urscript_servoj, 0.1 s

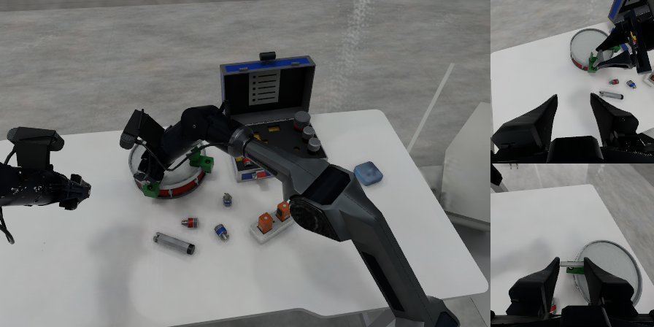R joints 44 138 -129 24 50 -42, 395 177 148, 19 65 -73, 97 -25 2, 40. L joints 6 67 -47 -19 41 31, 300 294 205, 57 -13 -81, -22 -98 0, 57. Camera -107 13 723, 65 -8 -76, -10 -99 2
servoj([0.7676, 2.4083, -2.2446, 0.4215, 0.8737, -0.7269]) # right
rq_move(153) # right
servoj([0.0976, 1.1766, -0.8189, -0.3285, 0.7151, 0.5397]) # left
rq_move(110) # left

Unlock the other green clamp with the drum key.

servoj([0.7551, 2.3858, -2.3214, 0.4002, 0.9481, -0.7052]) # right
rq_move(255) # right
rq_move(109) # left
